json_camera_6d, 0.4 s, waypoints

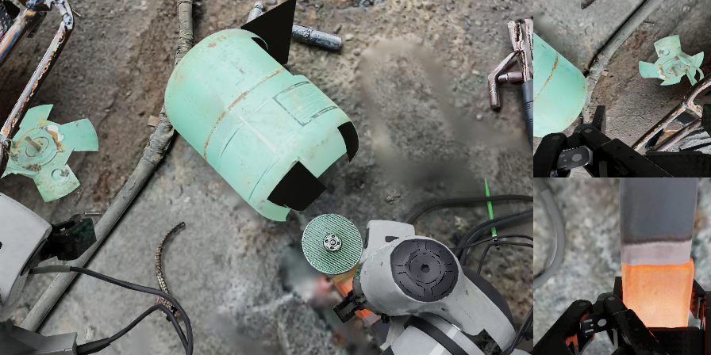R 165 202 824, -1 31 95, -80 56 -19, 57. L -268 60 560, -11 -17 98, -98 15 -9, 87. Camera 945, 0 -31 -95
{"right": {"position": [0.165, 0.202, 0.824], "rotation": [0.593, 0.766, -0.248, -0.805, 0.562, -0.190], "gripper": 0.057}, "left": {"position": [-0.268, 0.060, 0.560], "rotation": [0.134, 0.974, 0.184, -0.985, 0.151, -0.085], "gripper": 0.087}}

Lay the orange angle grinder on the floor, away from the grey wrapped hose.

{"right": {"position": [0.233, 0.146, 0.839], "rotation": [0.549, 0.794, -0.259, -0.836, 0.521, -0.176], "gripper": 0.017}, "left": {"position": [-0.268, 0.060, 0.560], "rotation": [0.134, 0.974, 0.184, -0.985, 0.151, -0.085], "gripper": 0.084}}
